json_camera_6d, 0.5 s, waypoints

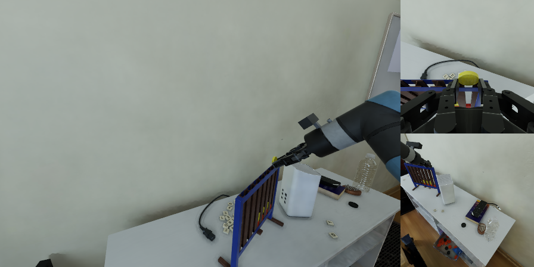R 266 94 529, -52 53 67, 69 -21 69, 29. Camera 503, 0 -96 -28
{"arm": {"position": [0.266, 0.094, 0.529], "rotation": [-0.509, -0.820, 0.260, 0.689, -0.207, 0.695], "gripper": 0.029}}

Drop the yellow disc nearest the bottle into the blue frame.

{"arm": {"position": [0.266, 0.094, 0.529], "rotation": [-0.509, -0.821, 0.260, 0.689, -0.207, 0.695], "gripper": 0.051}}
